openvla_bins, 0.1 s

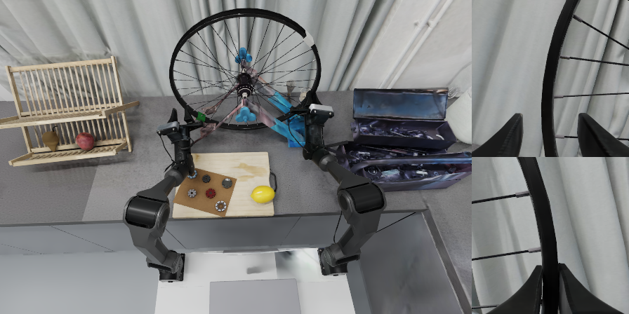R 275 -229 895, 3 -96 28, 98 9 19, 11. L -203 -172 899, -10 -95 29, 95 -18 -25, 42. Camera 904, -2 -51 -86

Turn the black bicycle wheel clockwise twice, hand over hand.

128 128 128 128 128 128 0 128 127 127 128 128 128 108
